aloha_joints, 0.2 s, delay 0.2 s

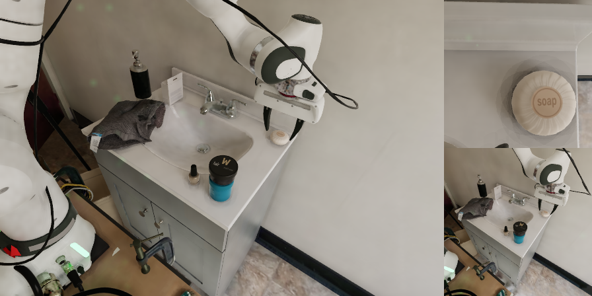R joints -19 26 -6 -108 3 140 20, 594 -281 68, 8 -3 -100, -2 -100 3, 79. Camera -31 -419 548, 63 35 -69, 54 -84 7
[-0.338, 0.458, -0.113, -1.884, 0.058, 2.443, 0.347, 0.99]

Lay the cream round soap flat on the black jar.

[-0.339, 0.491, -0.106, -1.839, 0.087, 2.412, 0.343, 1.00]
